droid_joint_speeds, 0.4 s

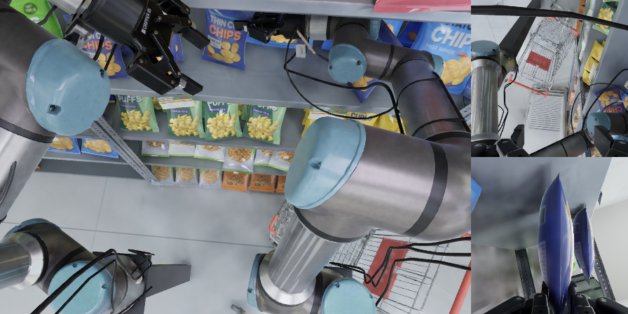R joints 78 -68 100 -111 -14 -86, 649 -18 161, 16 96 -24, -93 23 28, 23. L joints 60 -106 91 -95 -130 52, 350 28 414, -10 -69 -71, 99 -3 -11, 81. Camera 75 -41 840, 31 2 -95, 6 -100 0

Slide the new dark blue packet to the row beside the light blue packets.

[0.00, 0.00, 0.00, 0.01, 0.00, -0.01, 1.00, 0.00, 0.00, 0.00, 0.00, 0.00, 0.00, 0.07]
